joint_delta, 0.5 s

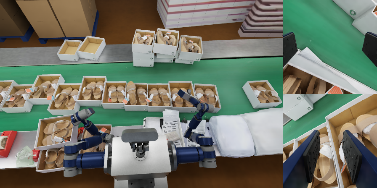R joints -68 82 120 -134 28 108 17, 535 -374 252, 81 11 -58, -23 -85 -48, 28. L joints -117 -113 96 -144 37 138 -10, 390 399 179, 49 2 -87, 49 -83 26, 86. Camera -175 10 1300, 56 -3 -83, -5 -100 1

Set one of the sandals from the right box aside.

R485549424532411452653499 L506500500496499498502500
